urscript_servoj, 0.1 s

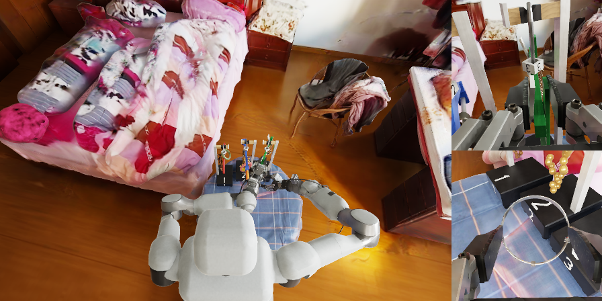R joints 9 23 -79 84 67 12 -35, 512 -199 138, 39 76 -52, 87 -48 -4, 66. L joints 11 -81 53 -100 -58 11 -65, 563 -192 323, 92 -35 -19, -36 -93 -3, 17. Camera -100 -13 1442, 53 2 -84, 2 -100 -1
servoj([0.1606, 0.4079, -1.3793, 1.4587, 1.1762, 0.2110, -0.6029]) # right
rq_move(88) # right
servoj([0.1920, -1.4061, 0.9211, -1.7489, -1.0142, 0.1966, -1.1282]) # left
rq_move(211) # left

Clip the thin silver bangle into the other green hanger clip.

servoj([0.1135, 0.4344, -1.3478, 1.3292, 1.2589, 0.3992, -0.7403]) # right
rq_move(190) # right
rq_move(255) # left
